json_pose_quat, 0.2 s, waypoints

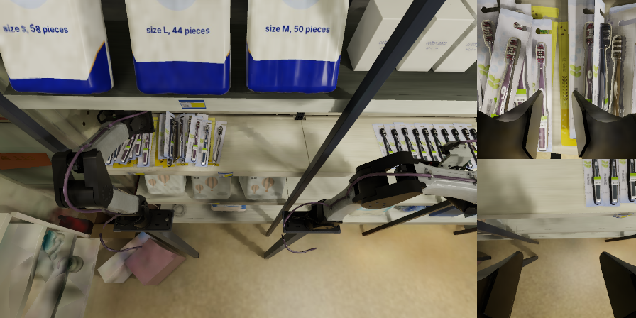R 99 -591 228, 82 -2 -58, -2 -100 0, 87. L 353 333 108, 68 7 -73, 9 -100 -1, 34. Camera -197 -26 898, 46 -1 -89, 1 -100 2
{"right": {"position": [0.099, -0.591, 0.228], "rotation": [0.006, 0.888, -0.007, 0.459], "gripper": 0.087}, "left": {"position": [0.353, 0.333, 0.108], "rotation": [0.022, -0.930, -0.039, -0.364], "gripper": 0.034}}

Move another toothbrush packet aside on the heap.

{"right": {"position": [0.099, -0.591, 0.229]}, "left": {"position": [0.356, 0.350, 0.110], "rotation": [0.013, -0.926, -0.024, -0.377]}}
